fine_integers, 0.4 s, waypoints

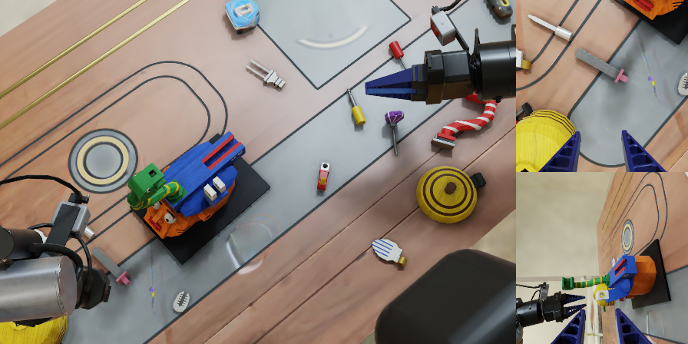R 426 -277 184, 64 75 -18, -4 -20 -98, 26. L 469 252 147, 19 -21 -96, -78 -63 -1, 36. Camera 142 183 1201, 26 -21 -94, -63 -78 0
42553,-27716,18433,-17056,5327,-5913,2572,46866,25222,14704,27077,-12994,4030,3578

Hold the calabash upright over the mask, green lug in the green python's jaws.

42552,-27713,18439,-17051,5344,-5911,2473,45578,28732,12820,28283,-10482,4349,3584
